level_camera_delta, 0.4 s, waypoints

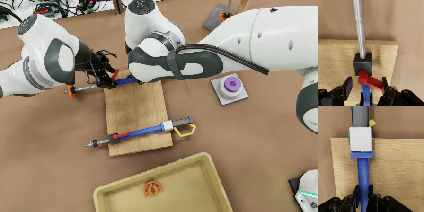R -86 733 405, -11 99 -3, 22 -1 -98, 19. L -179 708 392, 40 91 9, -20 0 98, 56. Camera 778, 0 93 36, 100 0 0

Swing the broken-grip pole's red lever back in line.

R500500500500500500481 L532500478500500500501
